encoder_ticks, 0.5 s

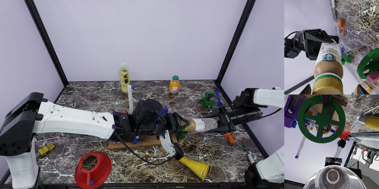R joints -5 88 52 -75 -67 44, 209 -268 157, -2 94 -35, -92 -16 -35, 52. L joints -73 110 78 10 -1 110, 174 -150 193, 29 -88 -38, 20 44 -87, 64. Camera -171 -6 653, 76 1 -65, 0 -100 -1
1989,3047,2635,1190,1285,2548,52,1216,3305,2937,2161,2032,3299,64

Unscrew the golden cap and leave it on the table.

1989,3047,2635,1190,1285,2548,41,1215,3296,2935,2169,2037,3301,64
